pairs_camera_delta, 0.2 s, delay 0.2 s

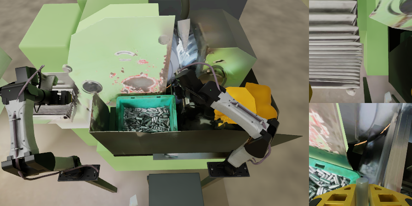R 125 -76 846, -20 -23 95, 94 -30 13, 10. L -458 -19 811, 0 7 100, 100 -3 0, 94. Camera 973, -1 -53 -84

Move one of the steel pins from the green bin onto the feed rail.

R: position x=+18 y=-68 z=+29 rotation rx=+7.1 ry=+7.9 rz=+14.7 grip=-10 | L: position x=+0 y=+0 z=+0
